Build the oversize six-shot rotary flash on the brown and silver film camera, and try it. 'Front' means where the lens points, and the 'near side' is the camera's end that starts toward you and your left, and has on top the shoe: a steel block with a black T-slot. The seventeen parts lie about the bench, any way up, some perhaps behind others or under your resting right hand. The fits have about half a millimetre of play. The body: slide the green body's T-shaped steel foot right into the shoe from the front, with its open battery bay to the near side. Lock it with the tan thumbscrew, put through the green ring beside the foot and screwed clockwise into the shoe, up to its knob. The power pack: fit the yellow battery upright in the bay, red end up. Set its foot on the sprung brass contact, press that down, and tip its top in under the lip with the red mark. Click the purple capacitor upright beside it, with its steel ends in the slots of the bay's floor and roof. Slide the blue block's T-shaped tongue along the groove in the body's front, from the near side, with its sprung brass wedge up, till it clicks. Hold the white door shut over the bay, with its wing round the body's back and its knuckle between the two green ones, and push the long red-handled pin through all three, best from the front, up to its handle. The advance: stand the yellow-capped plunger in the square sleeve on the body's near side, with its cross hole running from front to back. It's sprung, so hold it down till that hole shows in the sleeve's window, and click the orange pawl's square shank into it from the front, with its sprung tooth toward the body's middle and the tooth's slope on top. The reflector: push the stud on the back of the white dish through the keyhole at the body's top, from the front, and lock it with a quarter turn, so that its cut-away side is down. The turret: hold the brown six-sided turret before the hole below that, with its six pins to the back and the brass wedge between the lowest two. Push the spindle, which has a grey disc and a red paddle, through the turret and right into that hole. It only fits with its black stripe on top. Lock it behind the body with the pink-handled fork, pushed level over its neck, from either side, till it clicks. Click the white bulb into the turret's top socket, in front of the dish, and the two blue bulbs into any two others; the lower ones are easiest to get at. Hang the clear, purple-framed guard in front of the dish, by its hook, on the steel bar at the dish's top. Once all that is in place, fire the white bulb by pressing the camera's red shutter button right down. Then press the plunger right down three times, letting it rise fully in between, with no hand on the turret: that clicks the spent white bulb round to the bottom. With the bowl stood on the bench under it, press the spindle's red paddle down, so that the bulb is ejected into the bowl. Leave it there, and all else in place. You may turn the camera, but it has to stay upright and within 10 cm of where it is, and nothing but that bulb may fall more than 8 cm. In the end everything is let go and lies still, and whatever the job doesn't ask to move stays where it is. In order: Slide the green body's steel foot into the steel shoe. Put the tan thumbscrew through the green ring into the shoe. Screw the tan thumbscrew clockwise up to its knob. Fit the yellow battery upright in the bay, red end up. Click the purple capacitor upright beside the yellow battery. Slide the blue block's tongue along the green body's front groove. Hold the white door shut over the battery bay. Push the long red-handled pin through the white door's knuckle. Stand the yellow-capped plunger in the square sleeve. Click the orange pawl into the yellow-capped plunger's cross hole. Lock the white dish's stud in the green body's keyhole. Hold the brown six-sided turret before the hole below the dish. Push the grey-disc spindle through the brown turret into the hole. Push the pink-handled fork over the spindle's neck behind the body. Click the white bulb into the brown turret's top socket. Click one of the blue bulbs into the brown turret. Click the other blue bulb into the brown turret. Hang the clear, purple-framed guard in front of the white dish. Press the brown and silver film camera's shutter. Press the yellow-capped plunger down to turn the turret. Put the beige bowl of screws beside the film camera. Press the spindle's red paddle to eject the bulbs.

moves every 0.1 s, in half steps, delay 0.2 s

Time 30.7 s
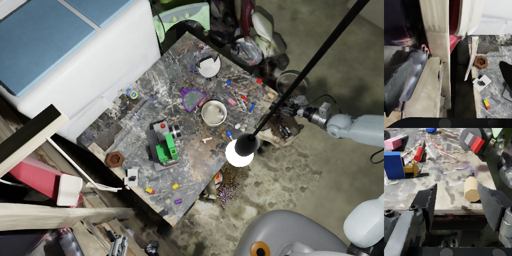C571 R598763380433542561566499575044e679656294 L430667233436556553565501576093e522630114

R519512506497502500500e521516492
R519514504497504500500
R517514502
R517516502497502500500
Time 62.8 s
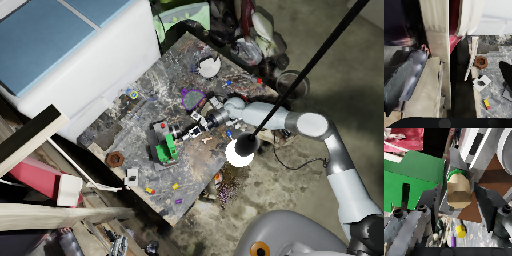C571 R478753322414508449491595529036e609699319 L430667233436556553565501576093e522630114

R543498527 L513536518478528512460e509486517
R545500523 L513534518478526512470e516476524
R527500512e501484501 L510534512476526513484
R510502501e489484498 L510536515478526512492
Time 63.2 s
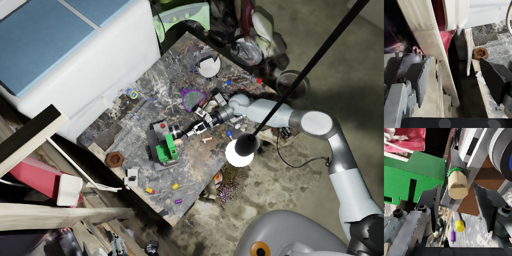C571 R486752327414508449491595529036e612698320 L432672237442558556577517562047e522629116

R500506492 L509540517479526511500e515476531
R500504494 L509540517478528512500e525466540
R501502496 L507536510478526515500
R500502497 L506536511479526513500
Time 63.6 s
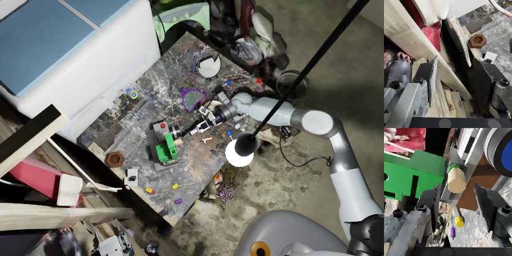C571 R487752327414508449492595529036e612696320 L435680241448562558585533540039e524625121

L510540515478526512500e514478543
L509542517476526513500e517476552
Re489492498 L509538514476526513500
Re489492498 L507540512478526512500
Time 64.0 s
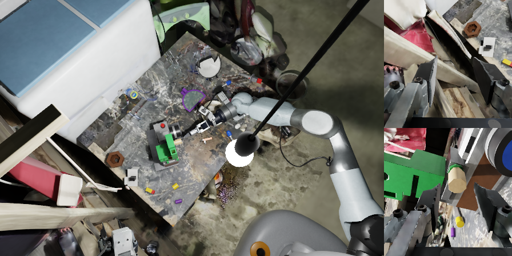C571 R487752327414508449491595529036e612695320 L437687244453567558587547517039e526622128

L508542515479528513500
L509542517479528513500
L510544515478526512500e497496541
L509544517478526512500
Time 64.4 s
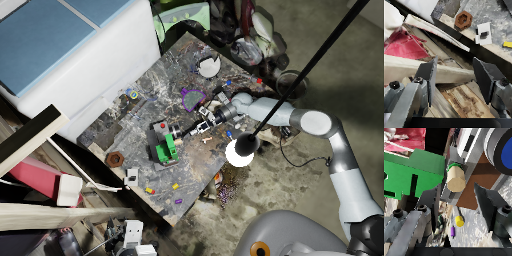C571 R487752327414508449492595529036e611695320 L439695247458571556582556491039e526621136

L509544517476526513500
L508546515476526513500
L512546517478528512500
L509546514479528513500e481512526
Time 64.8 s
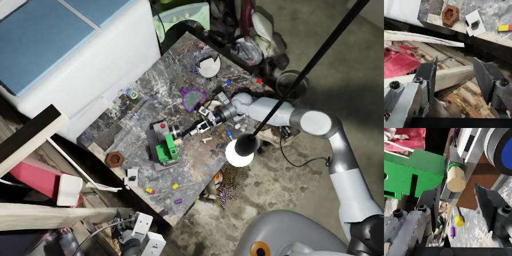C571 R487752327414508449491595529036e611695320 L442705252462577551571560463039e524621144

L508546515479528513500e478516523
L513546521479528511500
L513546521478528512500
L512548519479528513500
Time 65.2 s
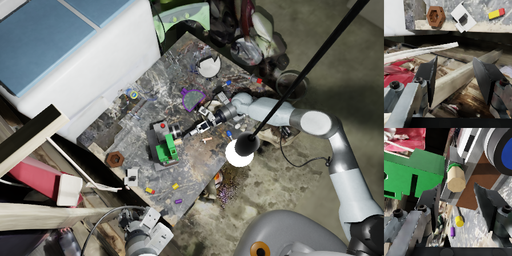C571 R487752327414508449491595529036e611695320 L444714254464580547558559443039e522623150

L510550515478526512500e478520526
L509552514478526512500e472524524
L512548522481528512500
L513550521479528513500
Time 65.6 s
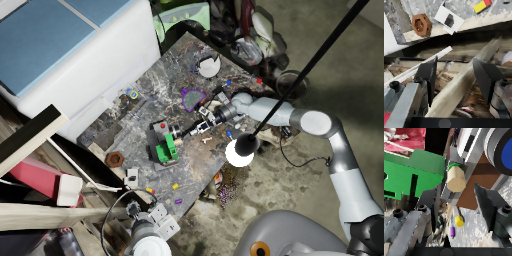C571 R487752327414508449491595529036e611695320 L446723257465584541539553425039e520625158

L512550519478528512500e480524530
L512552517478528512500e471530525
L513552521481526512500
L515552522479528513500
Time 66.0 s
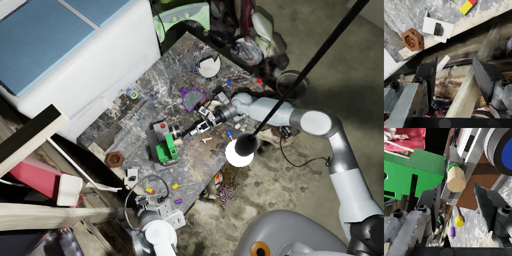C571 R487752327414508449491595529036e611695320 L448735261464587534514541410039e517630166

L513554521478528512500e480532533
L509556514478526512500e471538525
L512556519479526511500
L516554521478528512500
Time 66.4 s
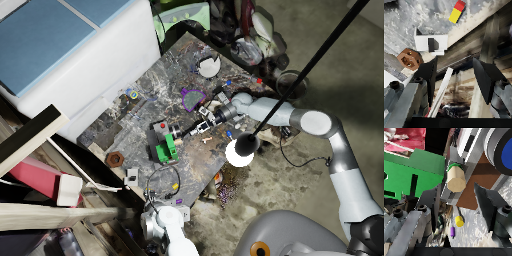C571 R487752327414508449491595529036e611695320 L450744264462588528495528404039e514635172

L512552519479526513500e484534532
L507546512482522510500e474538516
L510538512489518506500
L506528511492514506500
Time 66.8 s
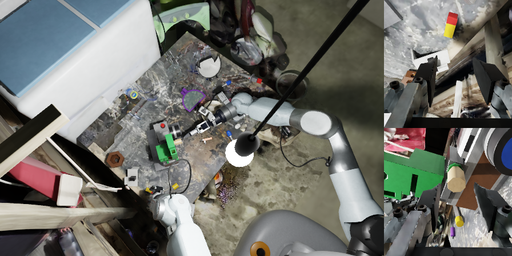C571 R487752327414508449491595529036e611695320 L452755267458588522475512404039e512641178

L506524508492510503500e480528503
L504522504492508503500e472534495
L504516507496506502500
L506514508496506502500
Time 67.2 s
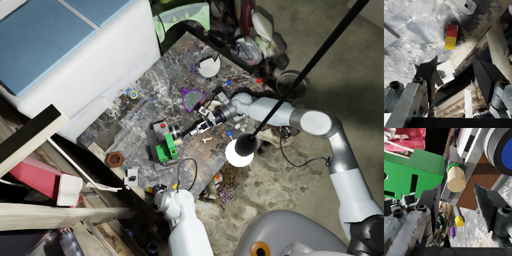C571 R487752327414508449491595529036e611695320 L453760269457588520467505406039e508646180

L503514506494506503500e479528494
L502516504494508503500e471534490
L504514504
L504506504
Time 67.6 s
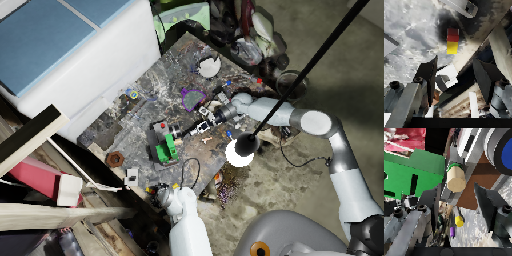C571 R487752327414508449491595529036e611695320 L454762270456588519462501407039e505650180

Le491510495
Le491510495
hold
hold
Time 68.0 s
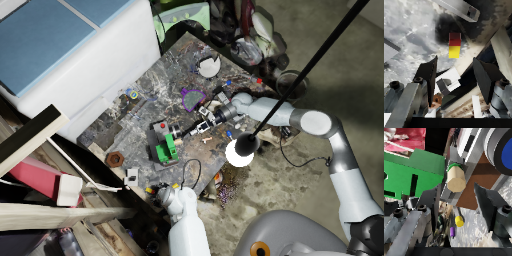C571 R487752327414508449491595529036e611695320 L454763270456588519462501408039e503653179

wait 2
L489520503
L479540508
L476554508499500499500
L476552508e473562508
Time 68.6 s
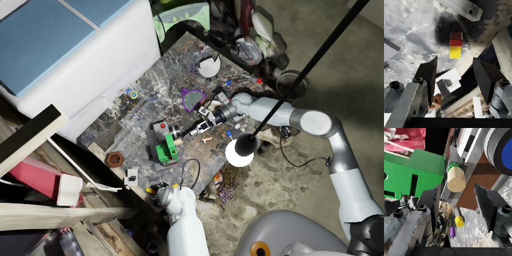C571 R487752327414508449491595529036e611695320 L452767271456588519462501408039e501656179

L483530503499500499500e473554494
L494518503
L496506507
L499506504
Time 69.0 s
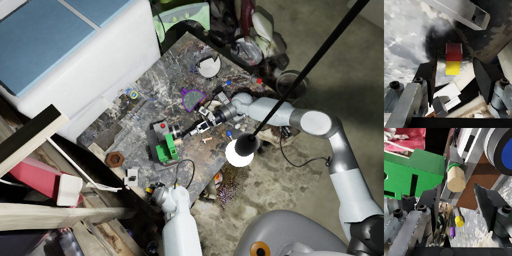C571 R487752327414508449491595529036e611695320 L449774272457589518462500408039e498664180

L501504501e493516496
L501502501500500500461e491514495
L503502500499500499461
L503502500499500499470
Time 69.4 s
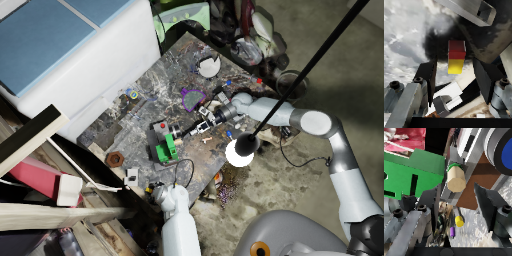C571 R487752327414508449491595529036e611695320 L448774272457588518462501408031e497666180

L503500503500500500485
L504502501500500500485
L504502501500500500485
L504490501
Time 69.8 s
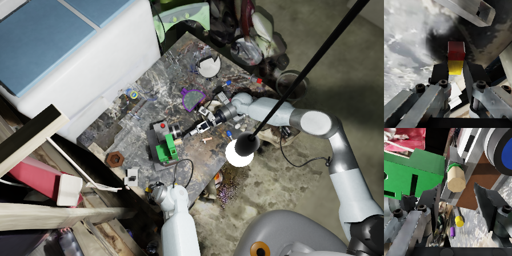C571 R487752327414508449491595529036e611695320 L448774272457588518462500407016e497667180

L504476501
L503456503
L499444501e495488479
L499462501e492498482
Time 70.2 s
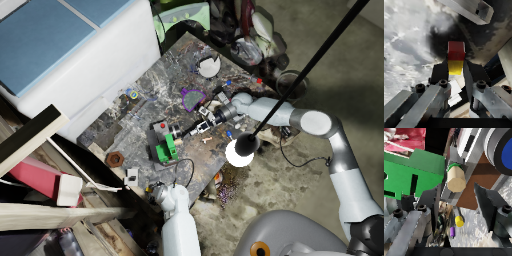C571 R487752327414508449491595529036e611695320 L449771272457589517462500407016e497666179

L503488503
L504502501
L503502500
hold
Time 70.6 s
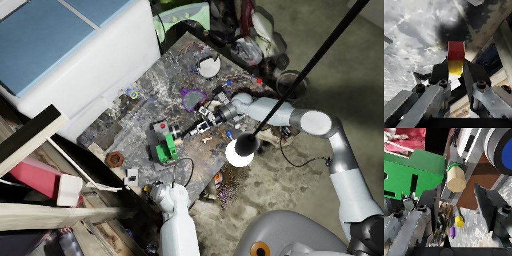C571 R487752327414508449491595529036e611695320 L448766272457588518462500407016e496664177

hold
L503470500
L503440500
L499418504
L499420504
L499454501
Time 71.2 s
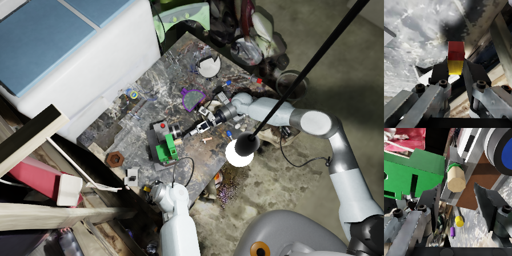C571 R487752327414508449491595529036e611695320 L449757272457589517462500407016e497661176

L497482503e496502493
Le494510495
hold
hold
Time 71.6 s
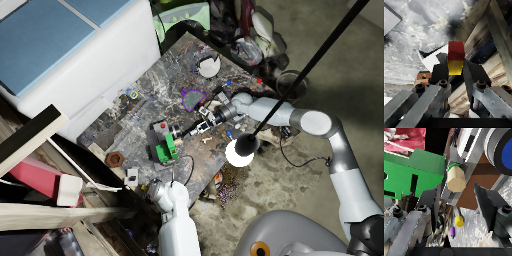C571 R487752327414508449491595529036e611695320 L448751272457589518462500407016e498659174

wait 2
L504502501501500499490e500500497
L519510504504502493490e498500496
L540520510507502484490e498498493
L560528512508502477490e498498493
L578532516512502473490e497498489
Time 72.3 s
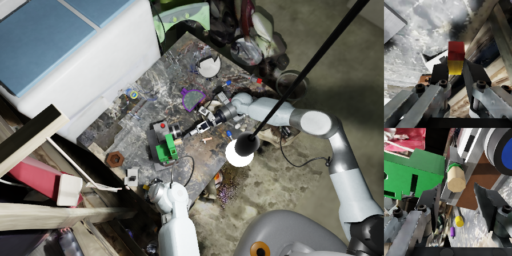C571 R487752327414508449491595529036e611695320 L452753274462590520462505408016e497659173

L594532520516502466490e495496485
L611530522519502460490e497496483
L621522523520500456490e495496482
L630512526521496451490e495498479
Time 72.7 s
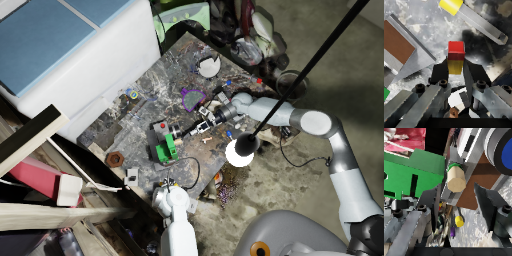C571 R487752327414508449491595529036e611695320 L471759279486594532464525410016e496659170

L632498528524492448490e495498479
L631482530527488445490e495496476
L624466531526484443490e495496473
L613450532528480441490e495496473
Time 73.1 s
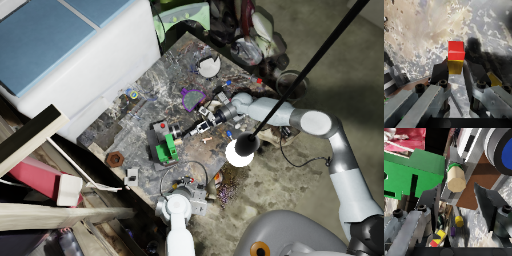C571 R487752327414508449491595529036e611695320 L499758286518585549485552416016e495659166

L594436534528474441490e495496473
L572430532525470441490e496496472
L545426531525466441490e495498473
L518426528524460443490e496498472
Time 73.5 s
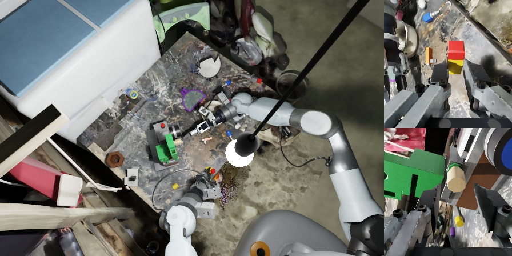C571 R487752327414508449491595529036e611695320 L519742295540555573532566432016e494658160

L492432520518456446490e498498470
L474442514515454449490e496498472
L451456506514450450490e498498473
L436474495510450452490e498498473
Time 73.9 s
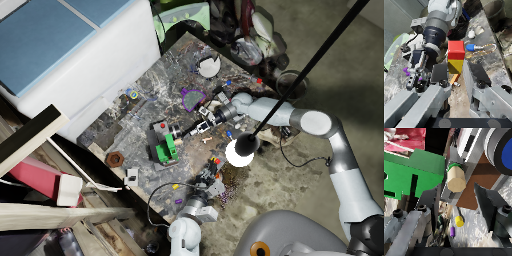C571 R487752327414508449491595529036e611695320 L516729300531531590571555456016e493658155

L427490484504452455490e499500475
L421504476502452460490e499498475
L422516466499452463490e499498477
L429528458496456466490e501500479
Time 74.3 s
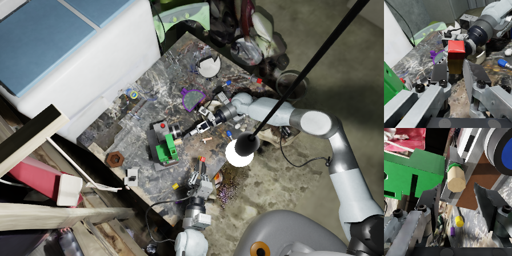C571 R487752327414508449491595529036e611695320 L500725298504520598595529490016e493658150

L438534455496460472490e499500480
L445538454495466476490e501500484
L458540455492472479490e500498486
L465532462494476483490e501498487
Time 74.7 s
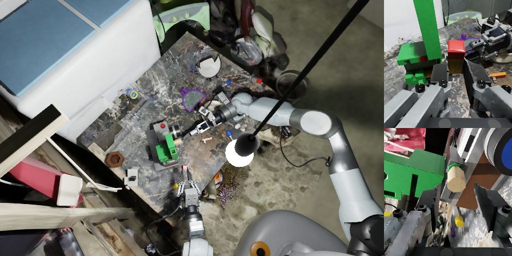C571 R487752327414508449491595529036e611695320 L486731289480524595598508519016e492658146

L478524471495482487490e501500493
L490516482497490494490e501500496
L497506492e500498497
L500502497
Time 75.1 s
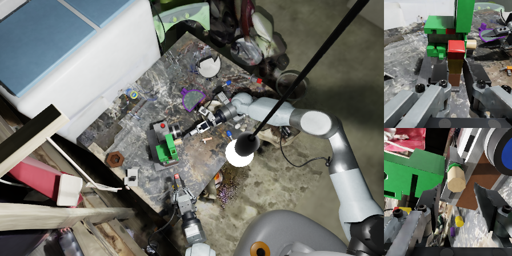C571 R487752327414508449491595529036e611695320 L480736283470529591595500532016e492658144

hold
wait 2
L494508519
L487514537
L490510529
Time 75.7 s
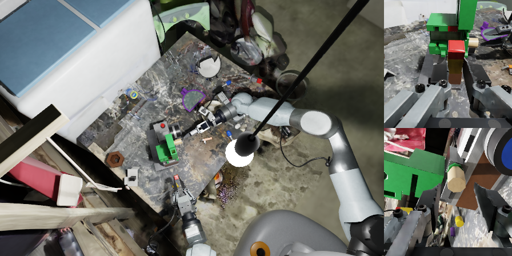C571 R487752327414508449491595529036e611695320 L480737284469529591595500532016e492659145

L488506527
L490510531
L491510533
L494506519
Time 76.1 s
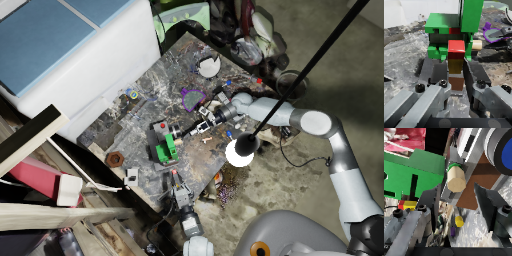C571 R487752327414508449491595529037e611695320 L478739290469529591595500532016e492660150

L495502514
L496504516
L496504519
L495502517
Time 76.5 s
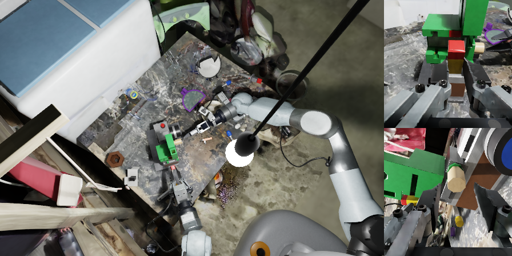C571 R487752327414508449491595529037e611695320 L476740294469529591595500532016e491662154

L496502516
L496502516
L498504514
L500502508
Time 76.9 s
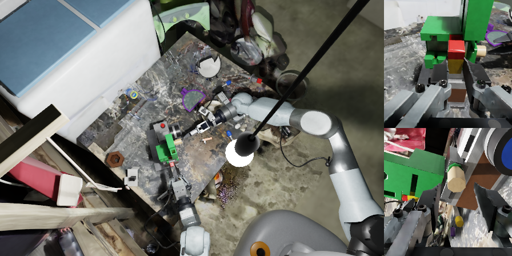C571 R487752327414508449491595529037e611695320 L475740297469529591595500532016e491663156

hold
hold
hold
L499504507
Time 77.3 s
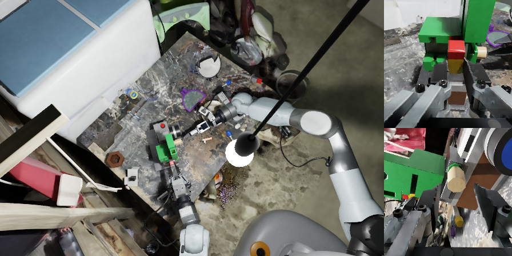C571 R487752327414508449491595529037e611695320 L475740298469529591595500532016e491663158

L498508511499502499490
L496508513
L495500514
L495500514
L495500514
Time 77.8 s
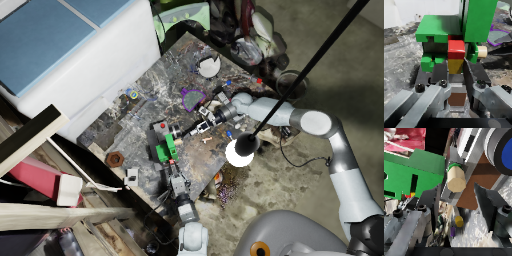C571 R487752327414508449491595529037e611695320 L475741300470530591595500531016e491664159

L496500510
L499500504
hold
hold
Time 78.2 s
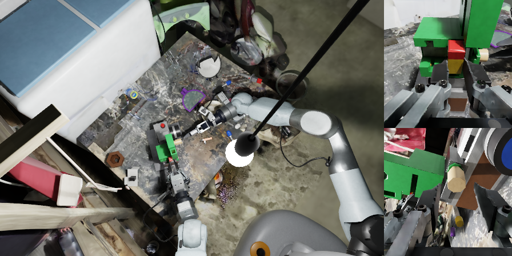C571 R487752327414508449491595529037e611695320 L474741302470530591595500531016e491665160

hold
L500506500
L500510500
L500512500
L499514501500502500490
L497516500
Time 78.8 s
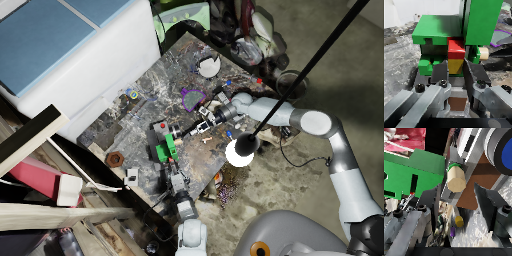C571 R487752327414508449491595529037e611695320 L474742302470530591595500531016e491666161

L499520499
L499514499
L500508497
L500506497
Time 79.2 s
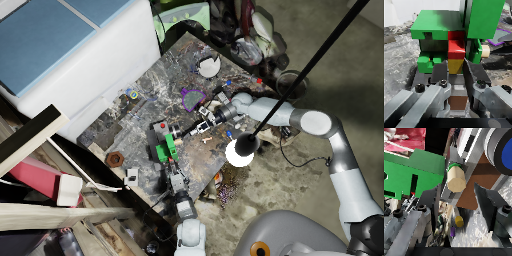C571 R487752327414508449491595529037e611695320 L474744302471529591595499531016e491667161

L500506497
L500506497
L500506497
L500504497
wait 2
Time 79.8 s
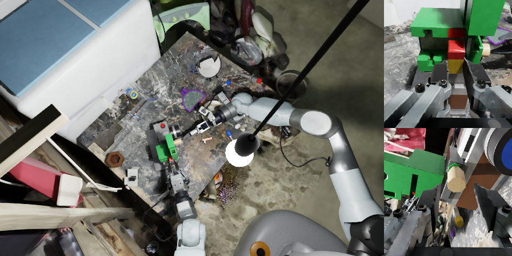C571 R487752327414508449491595529037e611695320 L474745302471530591595500530016e491666161

hold
L499504501489502498490
L500506503479502494490
L499500507476500494490
L496500510476500494490
L495500514483500495490
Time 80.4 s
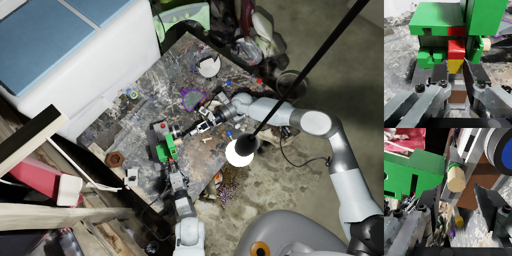C571 R487752327414508449491595529037e611695320 L474745302473541587595500530016e492663162

L494498519491500497490
L500500500500500500490
L500500500500500500490
L505512486
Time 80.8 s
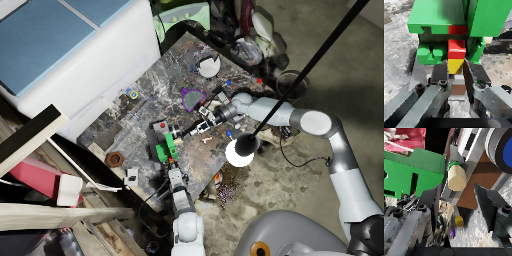C571 R487752327414508449491595529037e611695320 L474745303473546584595500530016e493660162

L503498497
L500490500
L499492501
L499492501
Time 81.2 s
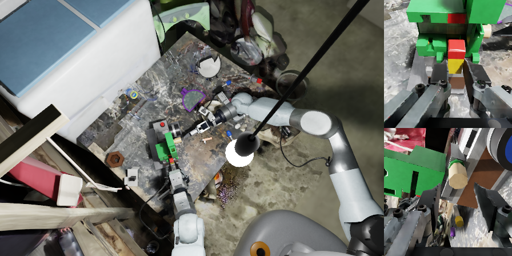C571 R487752327414508449491595529037e611695320 L475748301474549583595499530016e493660162

L499494501
L499496501
L499496501
L499486501504500501490
L497478500507500501490
L497474503513500504490
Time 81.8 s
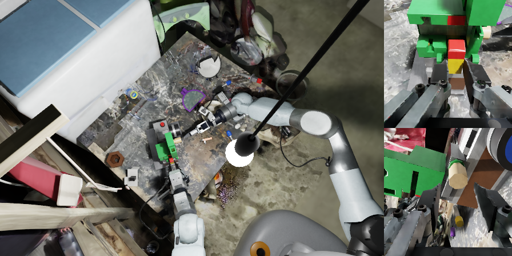C571 R487752327414508449491595529037e611695320 L474746301474548584595499530016e493660161

L499474507519502506490
L502490510517502505490
L499502510516500504490
L498502511516500504490
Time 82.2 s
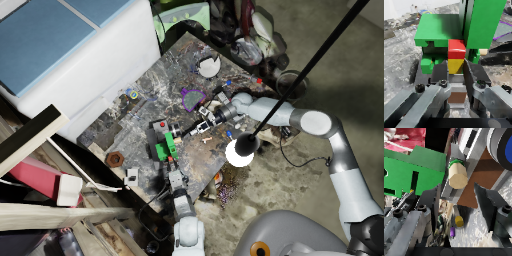C571 R487752327414508449491595529037e611695320 L474741302473536589596500529016e492662160

L497504506509500503490
L500504503
hold
hold
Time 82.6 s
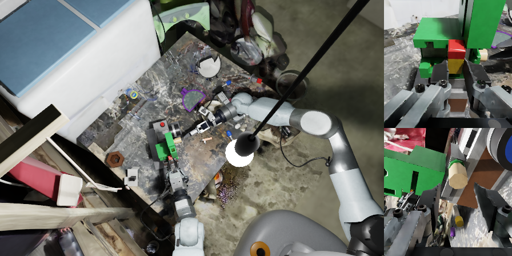C571 R487752327414508449491595529037e611695320 L473741303472530591596500529016e491666161

L500506503
L500512503
L500514503
L499514501
L499514501496498499490
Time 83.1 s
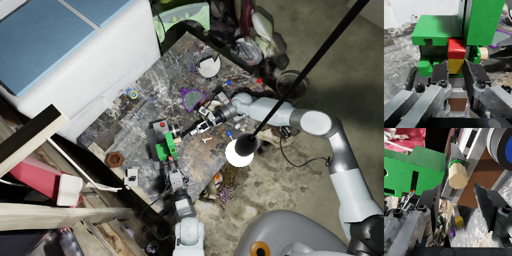C571 R487752327414508449491595529037e611695320 L473743304472530591596500529016e491666162

L500516500489498498490
L500510500483500495490
L500504500479500494490e506480497
L499502501484500496490
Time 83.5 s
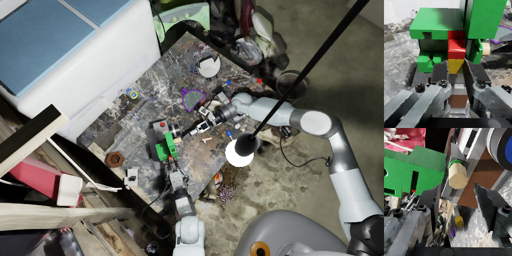C571 R487752327414508449491595529037e611695320 L473745304472536589596500530016e491665162

hold
hold
hold
hold
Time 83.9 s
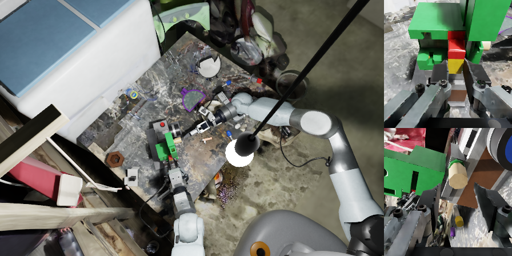C571 R487752327414508449491595529037e611695320 L473745304473542587596500530016e492663162

L497502506496500499490
L496502510490502496490
L495502514487502496490
L495500514489500498490
L493500516493498499490
